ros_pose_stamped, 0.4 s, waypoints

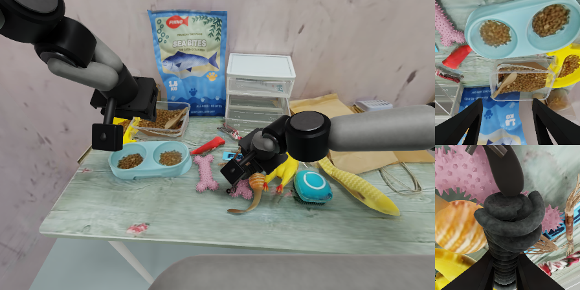R 423 -43 34, 26 -3 -96, 76 62 19, 18. L 429 225 192, 40 -4 -92, 12 99 1, 49. Base. Camera 65 61 478, 70 0 -72, 0 -100 0
right_pose: {position: {x: 0.4228, y: -0.0428, z: 0.0338}, orientation: {x: 0.435, y: 0.891, z: 0.044, w: 0.125}}
right_gripper: {position: 0.0178}
left_pose: {position: {x: 0.4288, y: 0.2246, z: 0.1925}, orientation: {x: 0.062, y: 0.977, z: -0.010, w: 0.206}}
left_gripper: {position: 0.0492}
base: {forward: 0.0000, left: 0.0000, turn_left: 0.000}

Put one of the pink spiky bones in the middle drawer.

right_pose: {position: {x: 0.4096, y: -0.0367, z: 0.0658}, orientation: {x: 0.427, y: 0.895, z: 0.048, w: 0.122}}
right_gripper: {position: 0.0119}
left_pose: {position: {x: 0.4289, y: 0.2246, z: 0.1922}, orientation: {x: 0.062, y: 0.977, z: -0.009, w: 0.205}}
left_gripper: {position: 0.0504}
